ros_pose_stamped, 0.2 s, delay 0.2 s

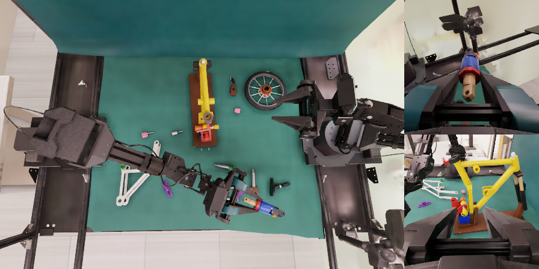R 40 -186 261, 6 98 -19, 100 -6 1, 38. L -213 -141 180, -36 -93 1, -92 36 -18, 27. Camera -150 25 793, 22 -2 -97, 0 -100 2
right_pose: {position: {x: 0.0398, y: -0.1863, z: 0.2606}, orientation: {x: -0.561, y: -0.530, z: -0.465, w: 0.433}}
right_gripper: {position: 0.0376}
left_pose: {position: {x: -0.2133, y: -0.1408, z: 0.1796}, orientation: {x: 0.343, y: -0.616, z: 0.453, w: 0.546}}
left_gripper: {position: 0.0274}

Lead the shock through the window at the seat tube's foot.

right_pose: {position: {x: 0.0399, y: -0.1863, z: 0.2606}, orientation: {x: -0.561, y: -0.530, z: -0.465, w: 0.433}}
right_gripper: {position: 0.0379}
left_pose: {position: {x: -0.1980, y: -0.1440, z: 0.1421}, orientation: {x: 0.353, y: -0.621, z: 0.450, w: 0.535}}
left_gripper: {position: 0.0000}
